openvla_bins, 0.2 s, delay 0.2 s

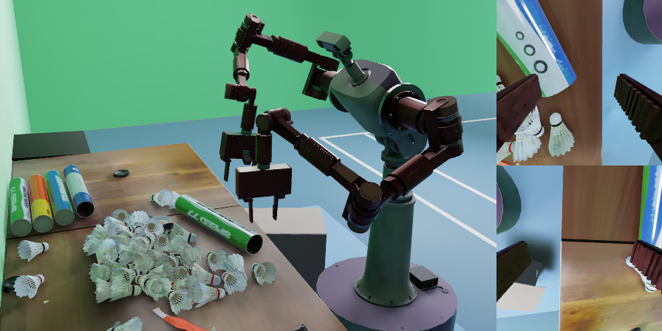R -33 42 2003, -16 95 26, -88 -2 -47, 92. L 45 155 1721, 0 94 35, 97 -8 23, 66. Base. Camera 845, 0 -94 -34

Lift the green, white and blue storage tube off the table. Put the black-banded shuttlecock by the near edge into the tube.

128 128 128 128 128 128 255 128 128 128 128 128 128 182 136 127 131
